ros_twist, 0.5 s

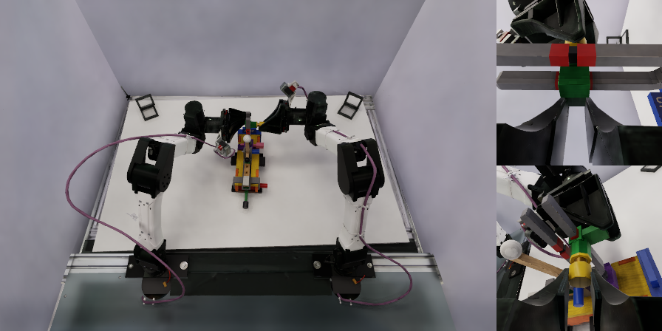R 430 -46 202, 6 100 -1, 87 -6 -48, 22. L 464 7 204, -4 -100 1, -2 -1 -100, 20. Camera -184 -1 961, 51 1 -86, 0 -100 -1

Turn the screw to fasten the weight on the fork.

right_twist: {linear: {x: -0.002, y: 0.000, z: 0.002}, angular: {x: 0.03, y: 0.69, z: -0.01}}
right_gripper: {position: 0.019}
left_twist: {linear: {x: -0.001, y: 0.000, z: 0.000}, angular: {x: 0.00, y: 0.00, z: 0.00}}
left_gripper: {position: 0.016}
